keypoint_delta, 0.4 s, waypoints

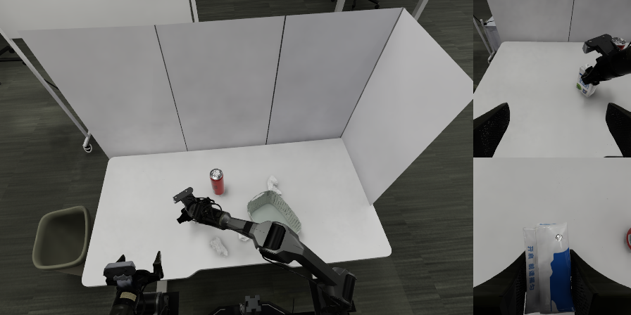R -205 992 435, -34 83 44, 77 -2 63, 36. L -302 812 199, -6 50 86, 100 -2 8, 100. Camera 1074, -2 82 57, 100 2 0

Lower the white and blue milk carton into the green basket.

R586434476526499522470501476 L498401610508545465507543472
